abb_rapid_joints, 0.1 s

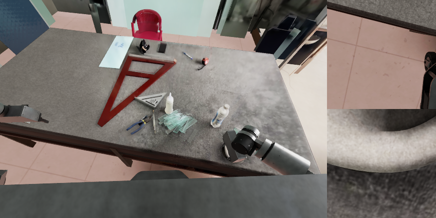R joints 111 -75 39 76 24 -81 -52, 319 -390 26, 1 -4 -100, -100 -9 -1, 71. L joints -103 -61 97 -118 -30 109 -20, 414 562 266, 24 0 -97, 0 -100 0, 78. Torso joints 17. Base. Camera 84 -4 849, 55 -3 -83, -3 -100 2
T_ROB_R: MoveAbsJ [111.3,-75.5,38.6,76.2,23.9,-81.0,-51.7], vmax, fine, tool0;
T_ROB_R: g_MoveTo 70.7;
T_ROB_L: MoveAbsJ [-102.7,-61.3,97.3,-117.6,-30.2,109.4,-20.1], vmax, fine, tool0;
T_ROB_L: g_MoveTo 77.7;
Set_torso [16.8];
Set_base [0.0,0.0,0.0];

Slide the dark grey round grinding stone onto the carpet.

T_ROB_R: MoveAbsJ [108.5,-71.0,39.1,80.2,24.3,-79.9,-55.7], vmax, fine, tool0;
T_ROB_R: g_MoveTo 69.7;
